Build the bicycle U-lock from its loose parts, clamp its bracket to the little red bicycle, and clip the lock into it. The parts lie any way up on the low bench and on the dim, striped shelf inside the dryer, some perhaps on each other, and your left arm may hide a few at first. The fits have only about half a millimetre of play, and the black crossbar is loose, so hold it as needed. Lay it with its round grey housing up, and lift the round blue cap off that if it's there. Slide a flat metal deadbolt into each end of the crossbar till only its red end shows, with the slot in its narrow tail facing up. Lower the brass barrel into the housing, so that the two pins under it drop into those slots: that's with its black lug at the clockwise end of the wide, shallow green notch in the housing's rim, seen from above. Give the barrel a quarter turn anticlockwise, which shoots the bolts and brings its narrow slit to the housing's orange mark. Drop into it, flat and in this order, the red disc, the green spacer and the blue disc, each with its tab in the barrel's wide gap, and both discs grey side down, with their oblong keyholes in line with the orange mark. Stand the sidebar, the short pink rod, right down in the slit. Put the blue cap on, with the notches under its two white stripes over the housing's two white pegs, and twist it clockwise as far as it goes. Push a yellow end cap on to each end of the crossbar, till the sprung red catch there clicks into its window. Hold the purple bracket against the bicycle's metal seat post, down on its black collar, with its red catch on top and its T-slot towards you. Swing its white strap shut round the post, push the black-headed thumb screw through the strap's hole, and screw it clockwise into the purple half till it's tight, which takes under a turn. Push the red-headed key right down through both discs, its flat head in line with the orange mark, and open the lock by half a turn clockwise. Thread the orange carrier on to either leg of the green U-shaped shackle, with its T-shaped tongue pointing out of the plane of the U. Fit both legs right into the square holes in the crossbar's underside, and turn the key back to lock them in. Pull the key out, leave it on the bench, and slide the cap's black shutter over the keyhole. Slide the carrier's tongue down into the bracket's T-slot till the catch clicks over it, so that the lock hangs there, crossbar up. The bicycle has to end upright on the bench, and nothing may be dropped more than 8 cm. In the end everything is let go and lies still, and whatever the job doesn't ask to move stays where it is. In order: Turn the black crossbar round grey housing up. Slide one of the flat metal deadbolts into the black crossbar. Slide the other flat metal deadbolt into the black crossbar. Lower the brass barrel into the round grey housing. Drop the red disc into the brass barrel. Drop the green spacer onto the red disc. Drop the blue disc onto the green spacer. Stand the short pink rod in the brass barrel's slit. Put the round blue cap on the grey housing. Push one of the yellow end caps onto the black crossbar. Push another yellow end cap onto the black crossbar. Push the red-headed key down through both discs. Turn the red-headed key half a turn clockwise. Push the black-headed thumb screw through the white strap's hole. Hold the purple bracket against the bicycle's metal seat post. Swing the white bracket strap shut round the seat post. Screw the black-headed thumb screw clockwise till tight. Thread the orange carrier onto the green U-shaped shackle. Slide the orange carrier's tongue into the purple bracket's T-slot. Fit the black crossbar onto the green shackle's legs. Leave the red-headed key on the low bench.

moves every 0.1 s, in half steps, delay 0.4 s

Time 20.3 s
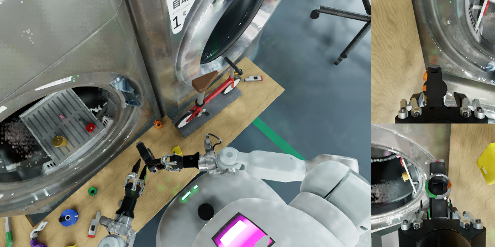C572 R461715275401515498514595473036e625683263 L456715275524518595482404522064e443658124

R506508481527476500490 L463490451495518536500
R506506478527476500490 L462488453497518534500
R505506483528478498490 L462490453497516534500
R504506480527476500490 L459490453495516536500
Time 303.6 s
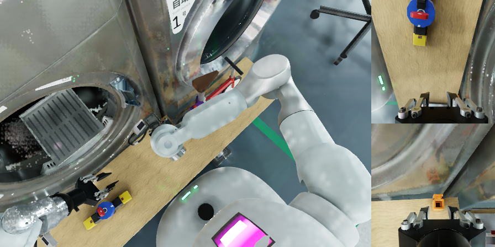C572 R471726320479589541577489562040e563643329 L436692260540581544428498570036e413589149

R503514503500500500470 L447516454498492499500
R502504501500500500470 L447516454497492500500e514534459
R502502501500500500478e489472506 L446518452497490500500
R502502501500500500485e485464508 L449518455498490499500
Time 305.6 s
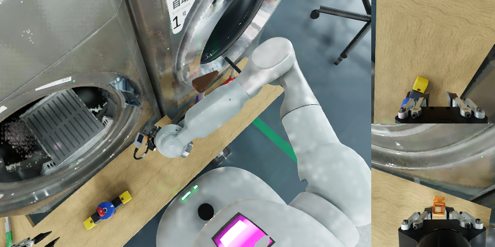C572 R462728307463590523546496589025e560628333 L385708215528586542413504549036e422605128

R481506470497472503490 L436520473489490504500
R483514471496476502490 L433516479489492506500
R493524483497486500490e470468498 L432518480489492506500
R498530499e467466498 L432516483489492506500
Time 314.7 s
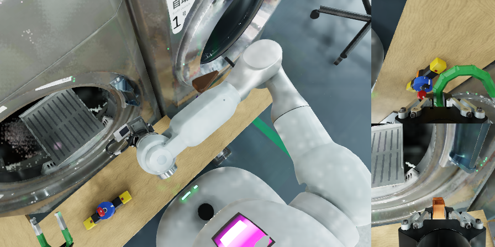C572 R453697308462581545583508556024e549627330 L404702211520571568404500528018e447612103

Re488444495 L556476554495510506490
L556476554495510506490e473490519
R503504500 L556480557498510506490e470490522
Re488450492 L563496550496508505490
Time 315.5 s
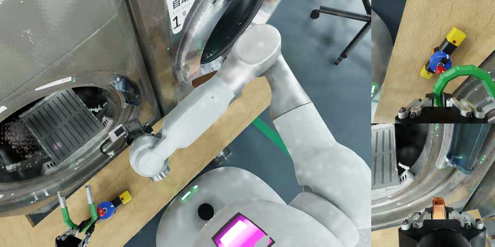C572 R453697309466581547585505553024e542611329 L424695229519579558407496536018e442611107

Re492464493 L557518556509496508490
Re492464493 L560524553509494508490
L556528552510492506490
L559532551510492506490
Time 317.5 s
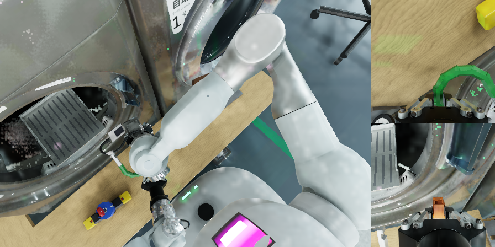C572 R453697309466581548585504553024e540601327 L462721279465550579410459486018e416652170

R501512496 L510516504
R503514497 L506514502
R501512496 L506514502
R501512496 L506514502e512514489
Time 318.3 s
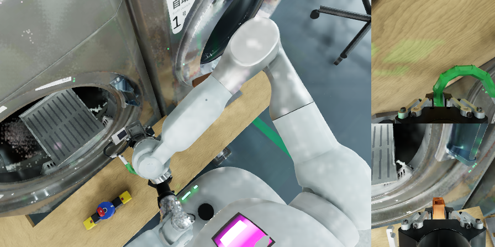C572 R454702308466581548585504553024e539603327 L465727282463547580411458483018e421661174

hold
hold
hold
hold
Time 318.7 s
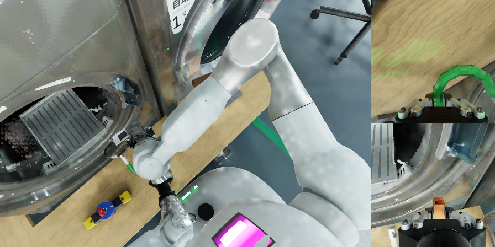C572 R454703308466581548585504553024e538603327 L465729282463547580411459483018e423662172

hold
R504508493 L500500500
R506516487 L502502501
R509522481502498501490
R510522482
R510520482
R508516485
R506514487 Le506506487
R508514488 Le508508485
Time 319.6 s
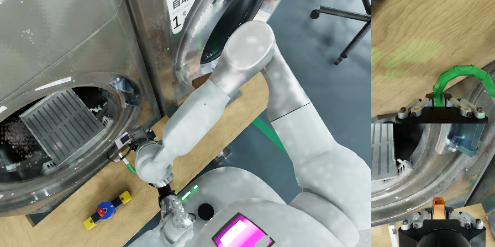C572 R454705306465580548585505553024e537605326 L465729282463547580411458483018e423662172

R513524479 L497500497
R519532472 L496498499
R525540466498496496490 L496496502
R529544458497496492490 L496494505
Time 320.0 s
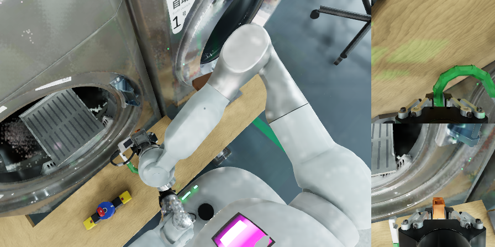C572 R455707304465580549585505553024e536606326 L466729282463547580410459483018e423663172

R530544454494496492490 L498494506
R531546450492494491490 L496494507
R533550447492492491490 L496492507
R535552443492492491490 L496492507e505506488
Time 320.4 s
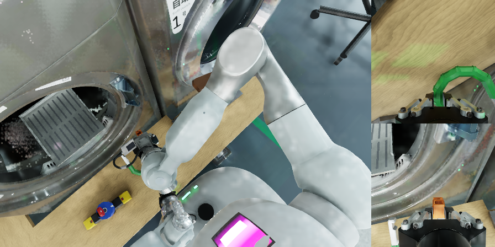C572 R455709304463578551585506552024e534608325 L466730281463548580410459483018e424663171

R537552440491494489490 L496492507e506506487
R538552435491492486490 L496492507
R540556434491492486490 L495492509
R542558433491492486490 L495492512
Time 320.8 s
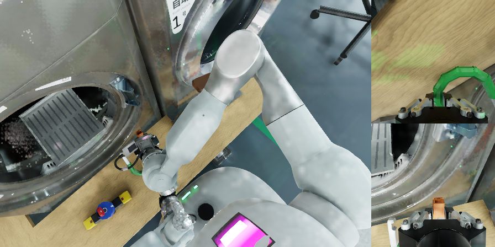C572 R455711305463576553586507551024e533609324 L466730281463548580410459484018e424663170

R542556433489492488490 L495490512
R540554434489492488490 L495490512
R540552434489494488490 L495490512
R538550435491494489490 L495490512
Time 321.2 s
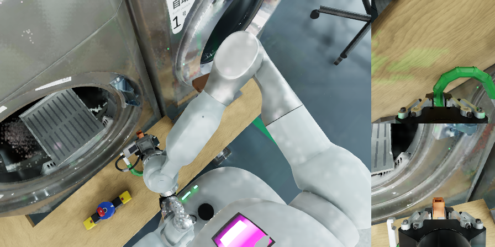C572 R455711304463576553586507551024e532609324 L466730281463548580410459484018e424664169

R538550435492492488490 L495490512
R537548437491492486490 L495490512
R539546438491492486490 L495490512
R537544440489492488490 L495490512
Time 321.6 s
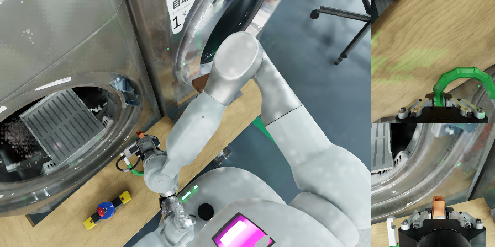C572 R456712304463576553586507550024e532610324 L466730280463548579410458484018e425664169

R536544441489492488490 L495490512
R535542443489492488490 L495490512
R535542443489492488490 L495490512
R533540444491492489490 L495490512
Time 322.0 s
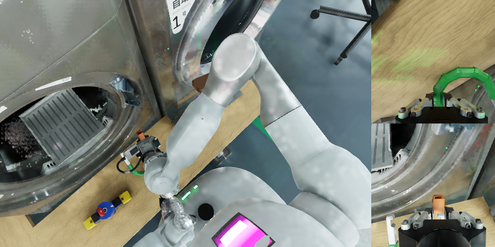C572 R456713303463576553586507551024e532610324 L466730280463548579410459484018e425664169

R533538444491492489490 L494490513
R532538446491492489490 L494490513
R532536446491492489490 L494490513
R532536448491492489490 L494490513
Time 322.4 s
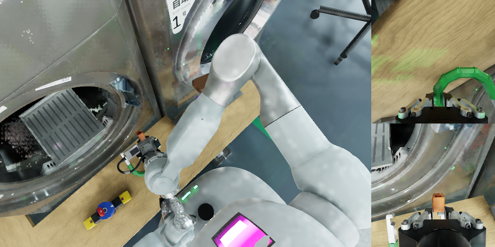C572 R456714303463576553586507550024e531611324 L466730280463548579410459484018e425664169

R532534448491492489490 L495490512
R531534450491492489490 L495490512
R531534450491492489490 L494490513
R529534451491492489490 L494490513
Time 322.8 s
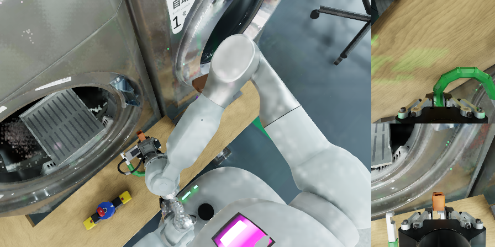C572 R457714302463576553586507551024e531611324 L466730280463548579410459484018e425664169

R529534451491492489490 L494490513
R529534451491494489490 L494490513
R529532451491494489490 L495490512
R529532451491494489490 L495490512
R529532451491494489490 L494490513
R529532451491494489490 L494490513
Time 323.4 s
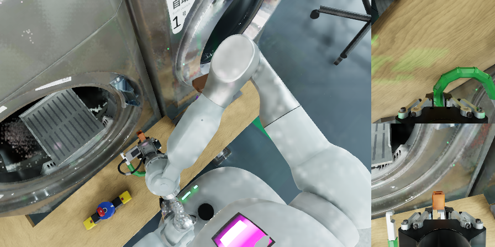C572 R457714302463577552586506551023e531611324 L466730280463548579410459484018e425664169

R528532453491494489490 L495490512
R528532453491494489490 L495490512
R530532454492494491490 L494490513
R530532454492494491490 L494490513
R528532453491492489490 L495490512
R528532453491492489490 L495490512
R530532454492494491490 L494490513
R530532454492494491490 L494490513
R530532454491492489490 L495490512
R530532454491492489490 L495490512
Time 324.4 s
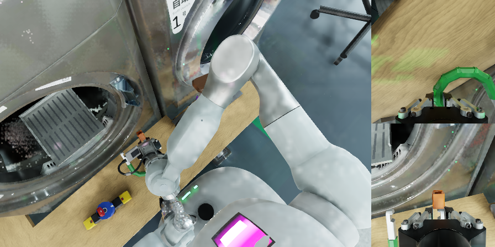C572 R457715302463577552586506551023e531611323 L466730280463548579410459484018e425664169

R530532454492494491490 L494490513
R500500500500500500490 L500500500500500500490
hold
R499496502
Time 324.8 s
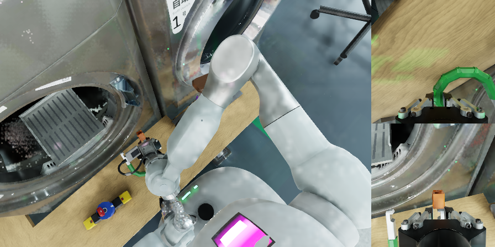C572 R457715302463577552586506551023e531611323 L466730280463548579410459484018e425664169

hold
hold
hold
hold
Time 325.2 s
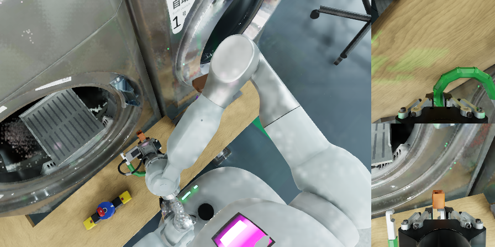C572 R457715302463577552586506551023e531610323 L466730280463548580410458484018e425664169

hold
R500498500
R499496502
R502496501500500503490
R505494504500498506490
R507494504500496506490
R510496504500498506490
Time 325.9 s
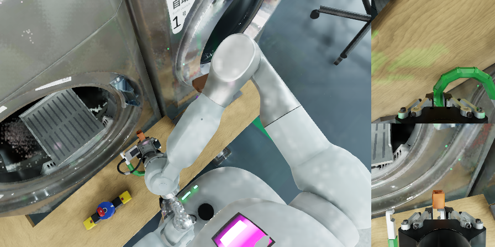C572 R457714302464577552586506551023e531610324 L466730281463548580411458484018e425664169

R506498502
Re507508504
Re506508502
hold
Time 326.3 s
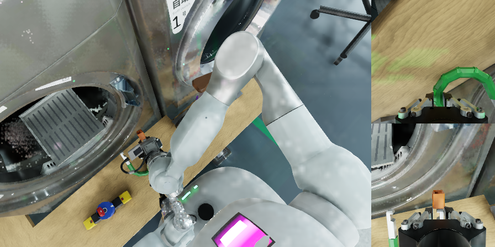C572 R457713302460576551585509553023e533610325 L466730281463548580410459484018e425664169

hold
hold
hold
hold
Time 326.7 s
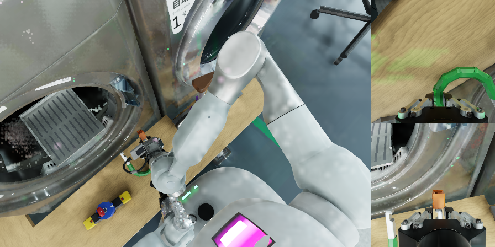C572 R458713302459576551584510553023e535611325 L466730281463548580410459484018e425664169

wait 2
R501502498
R501504496
R502506494
R504508493497498500490
R504508493e509516505
R504508495
R501504496
hold
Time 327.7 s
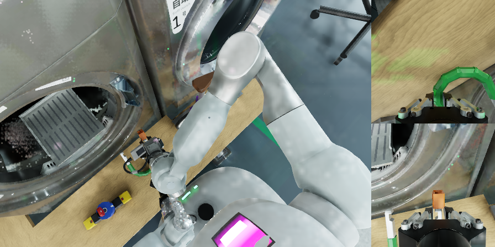C572 R458714302459576551584510553023e535611326 L466730281463548580410459484018e425664169

hold
hold
R501504496
R502504494
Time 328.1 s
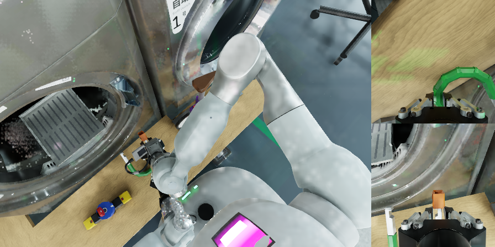C572 R459715301459576550584510553023e536613326 L466730281463548579410459484018e425664169

R504504493498498499490
R504506493
R503504497
hold
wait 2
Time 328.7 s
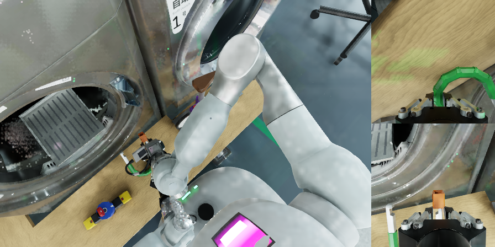C572 R459715300459576550584510554023e535613326 L466730281463548580411458484018e425664169

R503504497
R504506493
R506510490
R506512487
R508514485
R508514485e500526500
R508516485e503532500
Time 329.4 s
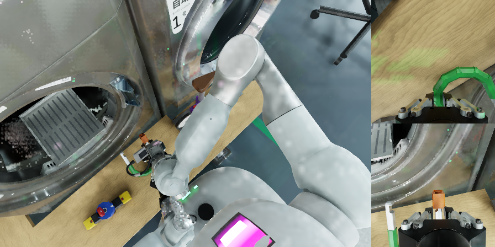C572 R459716299459577549584511554023e535614326 L466730281463548580411458484018e425664169

R509514484
R508512485
R509516484
R509518484
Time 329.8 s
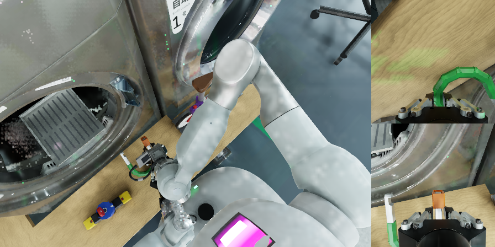C572 R461719296459577549584510554023e534617325 L466730281463548580410458484018e425664169

R509516484e504530498
R505510488e510530501
R500502497498500499518
R500500500498500499518
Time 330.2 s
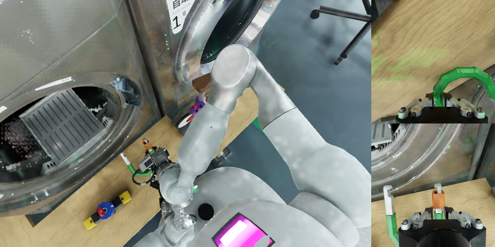C572 R463722293459577549584511554023e533621324 L466730281463548580410459484018e425664169

R499498502499500502514
R499500502500500500505
hold
hold
